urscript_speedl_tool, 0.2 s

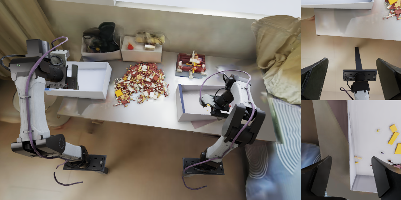R 387 849 383, -24 97 -10, 1 11 99, 73. L -359 628 407, 1 88 47, 100 1 -5, 87. Camera 932, 1 88 48, 100 -2 0

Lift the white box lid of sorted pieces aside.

speedl(in_tool([-0.001, 0.005, 0.104, 0.00, -0.01, -0.01]), a=5) # right
rq_move(39) # right
speedl(in_tool([0.000, 0.000, 0.000, 0.00, 0.00, 0.00]), a=5) # left
rq_move(0) # left
